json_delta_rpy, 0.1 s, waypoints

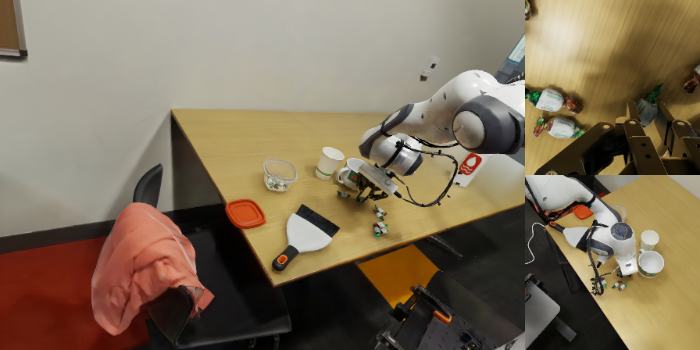R 511 -429 22, 11 -9 -99, 99 4 11, 22. Camera 295 649 666, 43 -70 -56, -70 -66 28

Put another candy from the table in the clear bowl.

{"arm": {"position": {"x": -2.7, "y": 2.9, "z": 2.0}, "rotation": {"roll": 0.4, "pitch": 0.3, "yaw": -0.3}, "grip": 0.00}}
